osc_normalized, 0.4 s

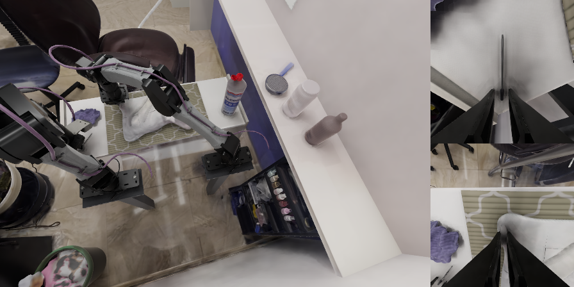R 358 180 32, 17 6 -98, 6 -100 -5, 9. L 179 351 15, -1 0 -100, -55 -83 0, 21. Camera -209 -23 780, 35 -21 -91, -25 -96 13

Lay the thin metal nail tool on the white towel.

[-0.011, -0.013, 0.172, 0.068, -0.052, 0.010, -0.08, 0.000, 0.000, 0.000, 0.001, -0.001, 0.003, 1.00]
